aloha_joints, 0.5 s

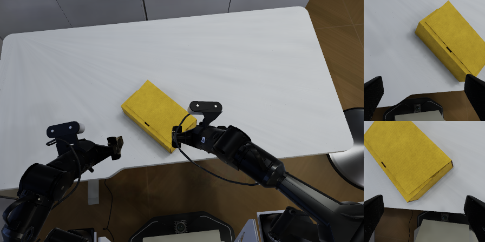R joints 44 78 -60 -5 45 49, 258 -59 151, 42 30 -86, 3 -95 -31, 98. L joints -23 56 -50 -2 52 -29, 237 180 184, 54 -20 -81, 2 -97 26, 98. Camera 31 -22 854, 36 -2 -93, -7 -100 -1
[-0.399, 0.970, -0.875, -0.032, 0.907, -0.504, 0.99, 0.769, 1.356, -1.046, -0.092, 0.787, 0.847, 0.98]

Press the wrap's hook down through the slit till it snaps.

done
